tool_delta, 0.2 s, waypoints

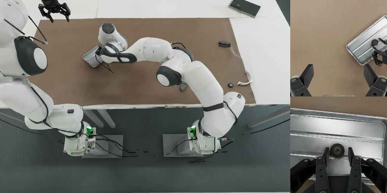R -317 933 790, -35 90 27, 62 0 79, 43. L -497 665 794, -3 100 -1, 99 3 11, 87. Camera 957, 0 91 42, 100 0 0

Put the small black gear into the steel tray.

R509497474500498500499
